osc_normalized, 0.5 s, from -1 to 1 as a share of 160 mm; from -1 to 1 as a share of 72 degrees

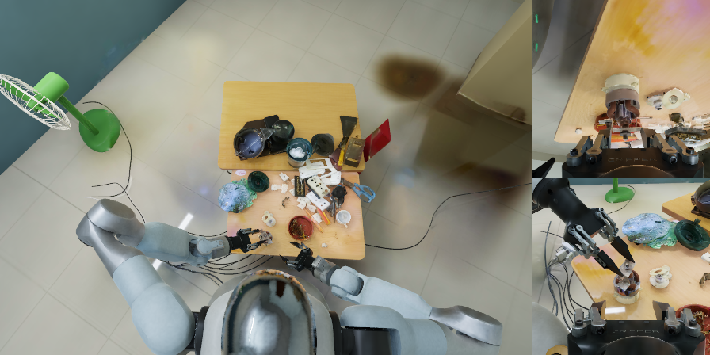R 254 -60 112, 44 63 -65, 82 -57 0, 62. L 309 28 79, 31 -76 -56, 93 38 0, 38. Camera 76 6 1354, 36 2 -93, 4 -100 0

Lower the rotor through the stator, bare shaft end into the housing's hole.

[0.000, 0.000, 0.000, 0.000, 0.000, 0.000, -0.21, 0.000, -0.003, 0.002, -0.001, -0.001, 0.001, -0.01]
